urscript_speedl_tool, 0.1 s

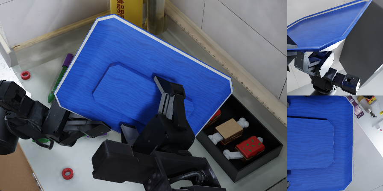R -3 528 445, -32 8 94, 50 -83 24, 101. L -74 598 448, 79 -47 -39, -30 26 -92, 4. Camera 829, 0 76 65, 100 0 0

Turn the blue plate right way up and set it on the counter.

speedl(in_tool([-0.005, 0.003, -0.072, 0.00, 0.00, 0.00]), a=5) # right
rq_move(14) # right
speedl(in_tool([0.000, 0.000, 0.000, 0.00, 0.00, 0.00]), a=5) # left
rq_move(255) # left
